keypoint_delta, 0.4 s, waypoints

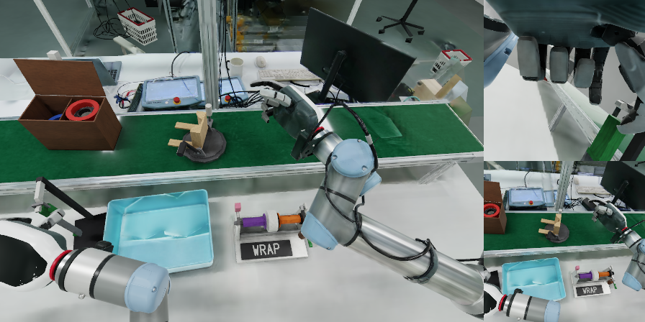R 71 426 512, -89 -44 10, -17 54 83, 96, tips 39 54 200, 46 166 207, 32 113 125, 3 132 142, -23 143 118. L -446 560 193, -33 50 80, -93 0 -38, 40, tips -21 90 196, -24 143 201, -19 114 125, -3 124 104, 16 127 84. Camera 818, 5 83 56, 100 -6 0

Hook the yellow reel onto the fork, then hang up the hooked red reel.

L498514495499498503515497504t500500500i500500500
